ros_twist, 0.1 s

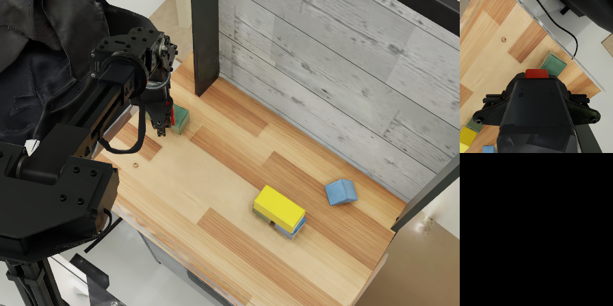R 306 133 61, -1 -1 -100, 75 66 -1, 29. Camera 86 -132 764, 29 21 -93, 58 -82 0

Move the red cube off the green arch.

twist: {linear: {x: -0.110, y: -0.075, z: 0.055}, angular: {x: 0.03, y: -0.03, z: -0.04}}
gripper: {position: 0.000}
